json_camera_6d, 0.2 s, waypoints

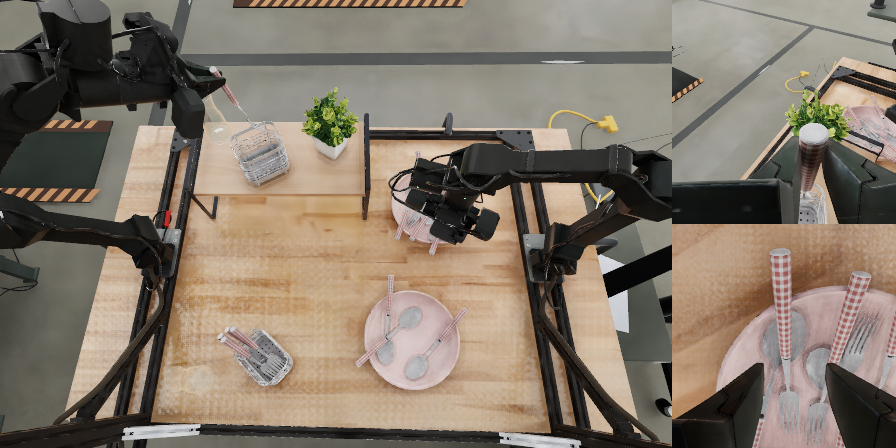R 243 -5 873, 1 38 93, -88 -43 18, 33. L -186 -225 602, 76 -27 59, 53 78 -34, 11. Camera 910, -2 -38 -92
{"right": {"position": [0.243, -0.005, 0.873], "rotation": [-0.471, 0.818, -0.331, -0.882, -0.434, 0.183], "gripper": 0.033}, "left": {"position": [-0.186, -0.225, 0.602], "rotation": [0.369, -0.571, -0.734, 0.532, 0.777, -0.337], "gripper": 0.011}}

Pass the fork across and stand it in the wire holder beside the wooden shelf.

{"right": {"position": [0.249, -0.005, 0.880], "rotation": [-0.422, 0.840, -0.340, -0.906, -0.381, 0.185], "gripper": 0.034}, "left": {"position": [-0.183, -0.222, 0.615], "rotation": [0.391, -0.579, -0.715, 0.532, 0.776, -0.338], "gripper": 0.000}}
